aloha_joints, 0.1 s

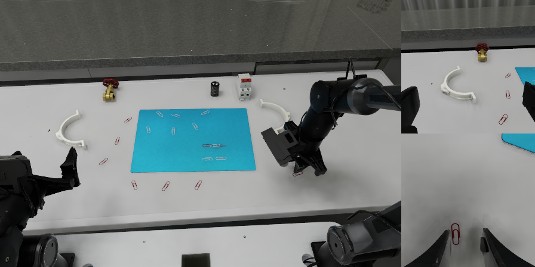R joints 5 86 -40 4 48 -101, 217 -250 35, 2 0 -100, 96 27 2, 26. L joints -1 0 0 -1 13 0, 181 295 150, 98 4 -19, 3 -100 -4, 100. Camera -148 -5 596, 64 -2 -76, -4 -100 0
[-0.011, -0.002, 0.006, -0.020, 0.231, -0.007, 1.00, 0.094, 1.504, -0.692, 0.066, 0.844, -1.758, 0.26]

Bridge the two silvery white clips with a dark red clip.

[-0.011, -0.002, 0.006, -0.020, 0.231, -0.007, 1.00, 0.047, 1.510, -0.662, 0.068, 0.830, -1.842, 0.27]
